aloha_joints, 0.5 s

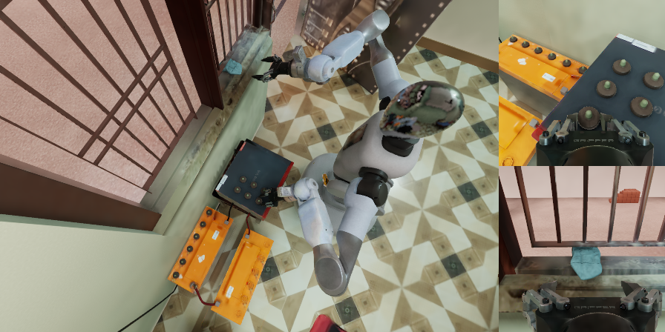R joints 53 47 -59 112 138 -16 78, 616 -110 972, 89 0 -46, 0 -100 0, 95. L joints 105 5 -49 -142 -121 -12 -73, 365 365 635, 56 32 -76, 50 -87 0, 35. Camera 323 569 1846, 13 -28 -95, -90 -44 0
[1.830, 0.087, -0.849, -2.472, -2.105, -0.209, -1.282, 0.34, 0.926, 0.823, -1.026, 1.959, 2.408, -0.275, 1.354, 0.92]

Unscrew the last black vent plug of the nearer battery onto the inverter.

[1.833, 0.085, -0.851, -2.471, -2.106, -0.208, -1.283, 0.47, 0.926, 0.823, -1.026, 1.959, 2.408, -0.275, 1.354, 0.92]
